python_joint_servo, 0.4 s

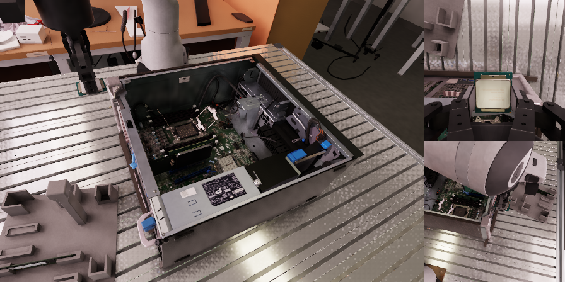R joints 45 -28 -56 -149 -29 129 28, 406 -75 230, 1 0 -100, -88 -48 -1, 40. Camera 796 146 525, -66 7 -75, -3 99 12
arm.servo_j([0.784, -0.482, -0.978, -2.598, -0.507, 2.251, 0.484])
arm.gripper.move(0.040)

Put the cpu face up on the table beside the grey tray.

arm.servo_j([0.871, -0.362, -1.170, -2.485, -0.440, 2.288, 0.312])
arm.gripper.move(0.020)
